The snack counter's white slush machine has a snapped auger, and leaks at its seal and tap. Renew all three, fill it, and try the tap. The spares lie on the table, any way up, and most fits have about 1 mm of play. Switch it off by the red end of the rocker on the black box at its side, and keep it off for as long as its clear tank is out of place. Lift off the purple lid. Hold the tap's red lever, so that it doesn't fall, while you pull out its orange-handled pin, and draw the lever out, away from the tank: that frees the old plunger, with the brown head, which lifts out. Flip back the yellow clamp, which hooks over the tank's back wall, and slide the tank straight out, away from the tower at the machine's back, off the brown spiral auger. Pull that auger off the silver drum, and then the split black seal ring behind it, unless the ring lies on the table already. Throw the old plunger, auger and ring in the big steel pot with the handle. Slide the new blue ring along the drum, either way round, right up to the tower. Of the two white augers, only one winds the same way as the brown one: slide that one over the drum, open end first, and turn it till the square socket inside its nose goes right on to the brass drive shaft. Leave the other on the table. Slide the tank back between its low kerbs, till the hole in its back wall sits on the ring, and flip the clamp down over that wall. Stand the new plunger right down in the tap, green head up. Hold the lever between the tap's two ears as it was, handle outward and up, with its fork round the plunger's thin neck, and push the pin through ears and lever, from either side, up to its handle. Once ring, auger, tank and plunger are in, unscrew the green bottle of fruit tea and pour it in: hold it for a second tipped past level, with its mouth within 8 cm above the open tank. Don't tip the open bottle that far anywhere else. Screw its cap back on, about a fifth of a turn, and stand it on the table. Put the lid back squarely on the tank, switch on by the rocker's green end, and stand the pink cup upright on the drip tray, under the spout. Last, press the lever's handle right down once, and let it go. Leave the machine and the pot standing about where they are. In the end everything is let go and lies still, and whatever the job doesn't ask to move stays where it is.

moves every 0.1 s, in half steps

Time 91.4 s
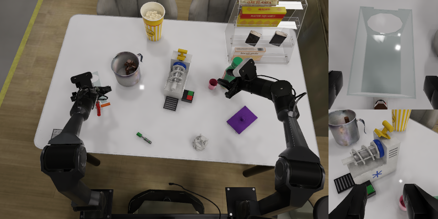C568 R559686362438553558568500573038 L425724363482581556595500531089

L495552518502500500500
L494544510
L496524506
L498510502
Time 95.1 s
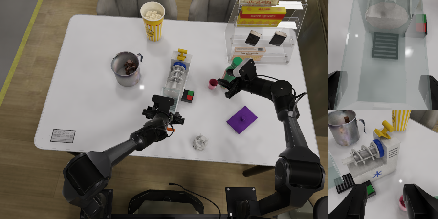C568 R559686362438553558568500573038 L504717337516578561597499475078

L507480516506502500490
L509478512506504500490
L509480512506504500490
L509480512506504500490
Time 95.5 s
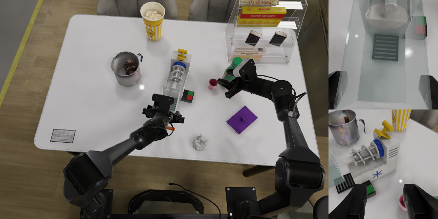C568 R559686362438553558568500573038 L505717338517577561597499475078

L506484510
L502488506
L500494504
hold
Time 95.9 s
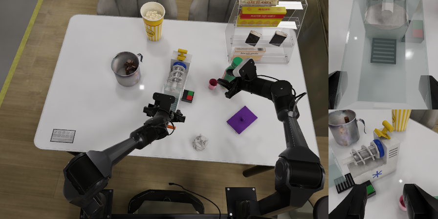C568 R559686362438553558568500573038 L506715339518577562596499474078

hold
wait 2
L505496514
L511496526
L509498524500502500490
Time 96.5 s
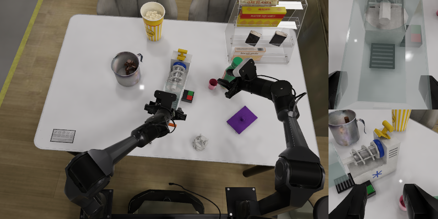C568 R559686362438553558568500573038 L507714342518576563596500472078

L509502522500500498490
L509504518500500496490
L511502516
L513500515500502494490
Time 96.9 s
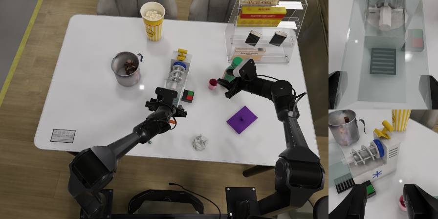C568 R559686362438553558568500573038 L507715345518576563596501472078

L513498515500502494490
L513496513500502494490
L509500512498500496490
L504504510498498498490
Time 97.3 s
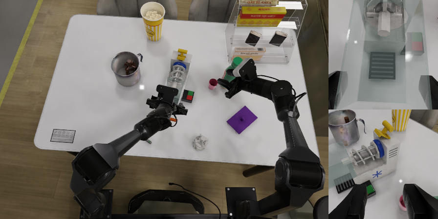C568 R559686362438553558568500573038 L508715347518576563596501471078

L500506510498496498490
L500506506
L498506502
L498506498
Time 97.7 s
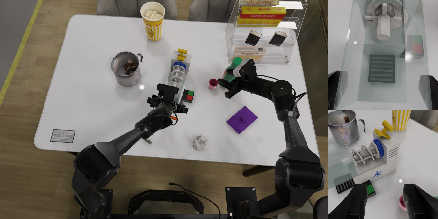C568 R559686362438553558568500573038 L509715349518575563596500472078

L498506496
L498506496
L498506496
L498504498
L498504498
L498504498
L498504498
L498504498
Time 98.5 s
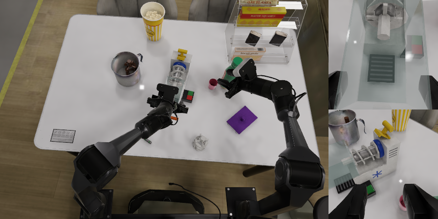C568 R559686362438553558568500573038 L509715349518575563596499473078

L498504498
L498504498
L498504498
L498502498
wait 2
L498504492
L497504486498502502490
L497504486
L495504482
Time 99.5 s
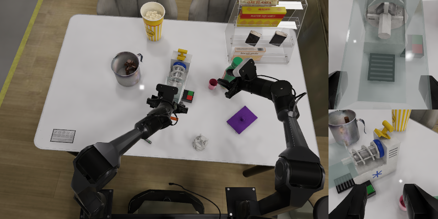C568 R559686362438553558568500573038 L509716348518576563596499473078

L493504478
L495504480
L501494488
L504494492
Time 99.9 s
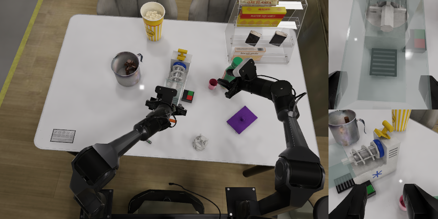C568 R559686362438553558568500573038 L507717346517577562596500473078

L504494494
L504494494
L504494494
L504494494
L502496498
L502496500
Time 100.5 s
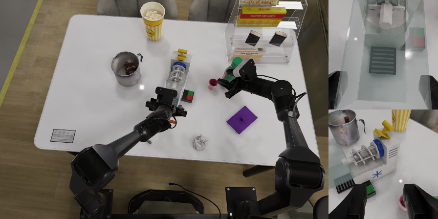C568 R559686362438553558568500573038 L508717345517577562596500473078

L502496502
L502496502
L500496502
hold
L502496502
hold
L502496502
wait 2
L500496508
L501496514502498498490
L501496514
L505496518
L507498522
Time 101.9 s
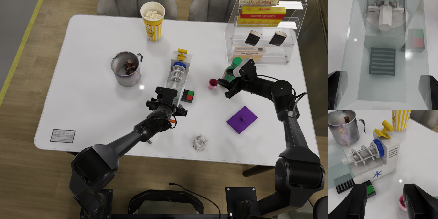C568 R559686362438553558568500573038 L508716346518576562596500473078

L505500520
L503500514
L502500510
L502500510
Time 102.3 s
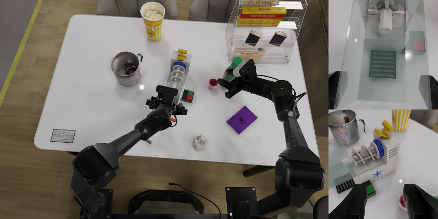C568 R559686362438553558568500573038 L508716347517576562596500473078

L502500508
L502500508
L502500506
L504500504
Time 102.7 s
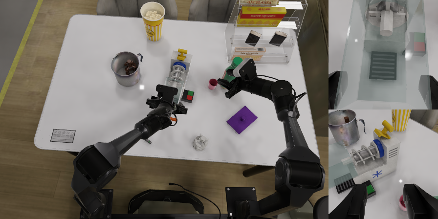C568 R559686362438553558568500573038 L508716348517576562596500473078

hold
hold
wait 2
L505496518500498500490
L506494536
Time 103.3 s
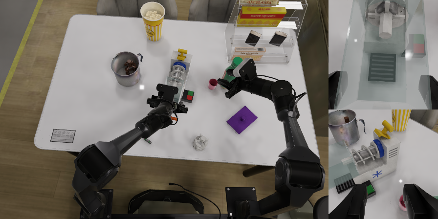C568 R559686362438553558568500573038 L509716350517576562597499474078

L510492552
L513490557
L515488555
L514486549500500500490
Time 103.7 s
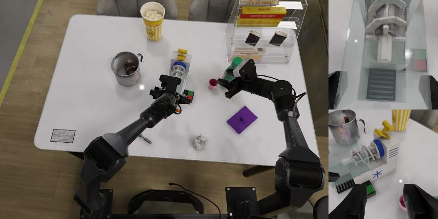C568 R559686362438553558568500573038 L511716358517577562597500474078

L512482539
L509482532
L507484526
L507482522502502496490
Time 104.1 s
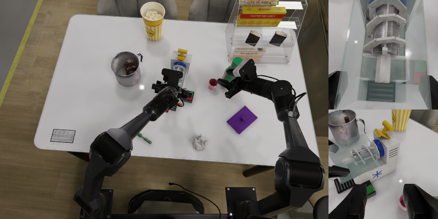C568 R559686362438553558568500573038 L513716365517577562597500474078

L507480518
L505484514502502498490
L505490512
L505494512500500500490
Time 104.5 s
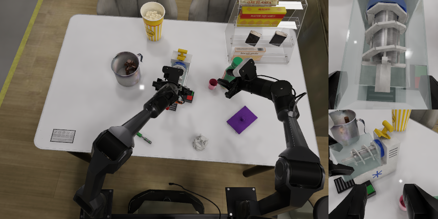C568 R559686362438553558568500573038 L514716367517577561596500473078

L503496512
L502498506
hold
hold
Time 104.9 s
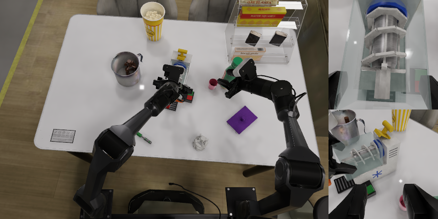C568 R559686362438553558568500573038 L514716369517577561596500474078

L500496498
L500496498
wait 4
L500498506
L502498510
L502498510
L502498508
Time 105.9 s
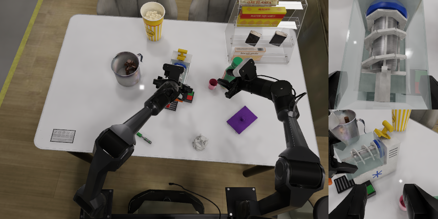C568 R559686362438553558568500573038 L514716370517577561596500473078

L500498506
L500498504
L500498504
L500498504
hold
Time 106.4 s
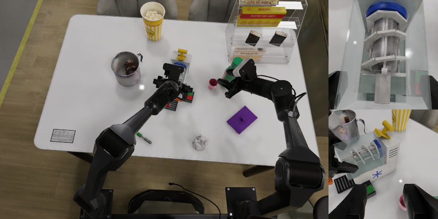C568 R559686362438553558568500573038 L514716370517577561596500473078

hold
hold
hold
L500498500500498500514
L500498500500498500513
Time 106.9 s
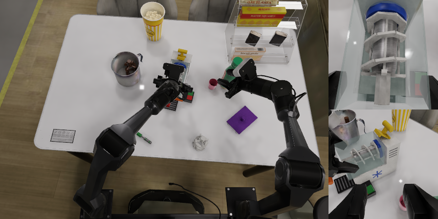C568 R559686362438553558568500573038 L514716370517577561596499473080

L500500500500498500510
L498508496
L496508496
L496508496
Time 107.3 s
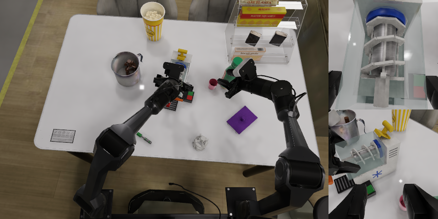C568 R559686362438553558568500573038 L515715371518576562596499474089

L491492480494500506500
L484474465490498508500
L482450459492500506500
L490428456494504500500
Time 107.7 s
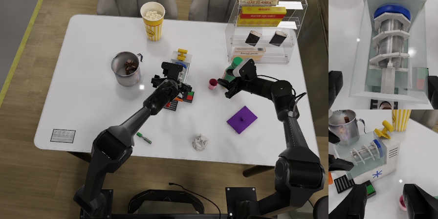C568 R559686362438553558568500573038 L512710367514579560597501475089

R481500521504502502507 L496432466496508496500
R462502544506504502507 L501446476496510494500
R437502573508504504512 L511458483503514482500
R418502590510506506509 L519464487511518469500
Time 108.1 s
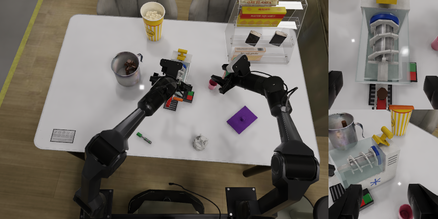C568 R553687369438551560569498573050 L512701363522578559595496470089

R411498600510506506514 L517478487516518459500
R409494602512508507510 L517492485518518453500
R414486598514508507509 L503504488518510459500
R422480594514510505500 L494508492518502463500
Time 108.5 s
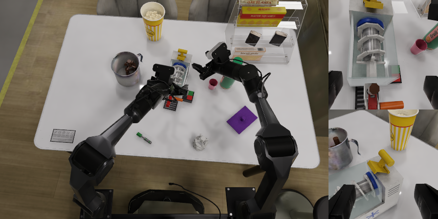C568 R537690386437546563570499571064 L512701360541567562590480462089

R436486577512508503500 L475522477519494469500
R445490563510506504500 L462534462519490473500
R456498546506502502500 L486524459525492475468
R477488529506504500500 L489516472531484485468
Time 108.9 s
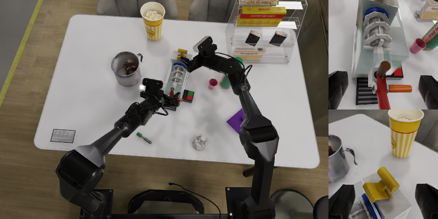C568 R527695395437545563571501571065 L507706353546555569589473462069

R493474514508504500500 L487508489528480495480
R489476515508502500500 L473518479544464504500
R479482521508500500500 L478532451543464516478
R471494523506500498500 L493536426541472526478
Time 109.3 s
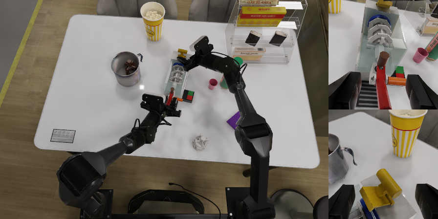C568 R524699398436546562570502571065 L507708346537540584593481468043

R479490515 L497528426529482531487
R490474508508502498500 L487522439521484529500
R502456506512502499500 L482518467513488521500
R506444506514504499500 L483514487509492514500
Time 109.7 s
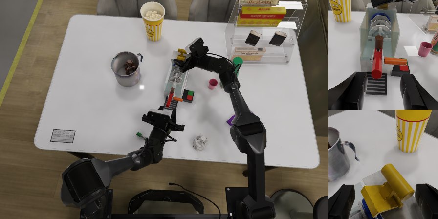C568 R521704399436549559569505572065 L507709337529534590596495471035

R506444506514504499500 L488512501504494510500
R504444506514504499500 L492514502502496508500
R506450506512504499500 L494514502502498508500
R506458504510504502500 L494514502502498508500
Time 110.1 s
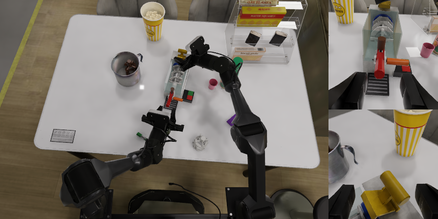C568 R522700399436547561570501572065 L506709337527533590596496473035

R504472504506504502500 L494514502502498508500
R502490502 L496514500500498508500
L498512500
R500508500 L500510500
